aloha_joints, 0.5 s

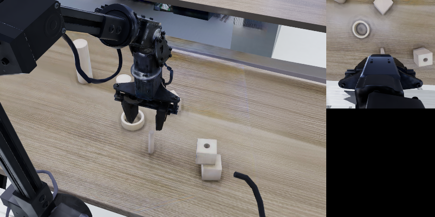R joints -10 -6 41 2 54 -12, 225 -36 89, 0 1 -100, 2 -100 -1, 40. Camera -193 -205 567, 66 23 -71, 32 -95 0
[-0.166, -0.099, 0.721, 0.029, 0.944, -0.215, 0.71]

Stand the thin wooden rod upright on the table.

done
